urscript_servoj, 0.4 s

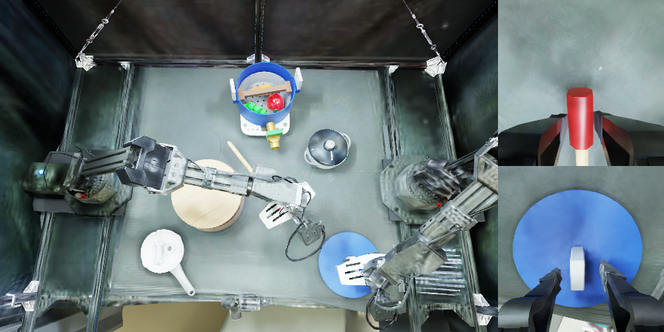R joints 49 0 38 -1 51 -50, -213 -272 38, 1 -1 -100, 19 -98 1, 43. L joints -7 47 -38 1 82 44, -65 -69 44, 2 3 -100, -60 80 1, 22. Camera -211 12 924, 29 1 -96, 2 -100 0
servoj([0.8501, 0.0078, 0.6629, -0.0189, 0.8903, -0.8785]) # right
rq_move(81) # right
servoj([-0.1180, 0.8120, -0.6572, 0.0114, 1.4281, 0.7666]) # left
rq_move(167) # left

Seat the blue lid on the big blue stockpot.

servoj([0.8455, 0.0581, 0.6992, -0.0206, 0.8043, -0.8805]) # right
rq_move(172) # right
servoj([-0.1188, 0.7744, -0.8574, 0.0092, 1.6417, 0.6781]) # left
rq_move(255) # left
